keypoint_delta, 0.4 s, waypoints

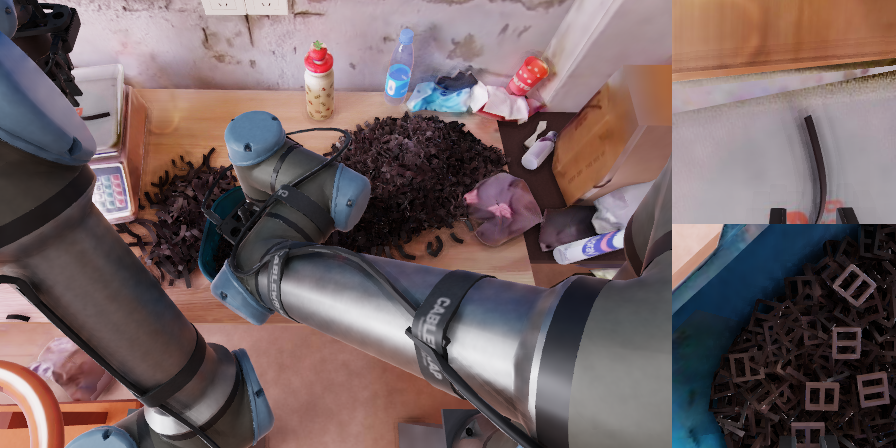R -91 691 280, 1 99 -11, -77 8 63, 14. L -525 586 571, 0 100 0, 8 0 -100, 26. Camera 750, 1 90 44, 100 -1 0

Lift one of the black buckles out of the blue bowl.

R459449529416496513448488506 L500500500500500496500500505
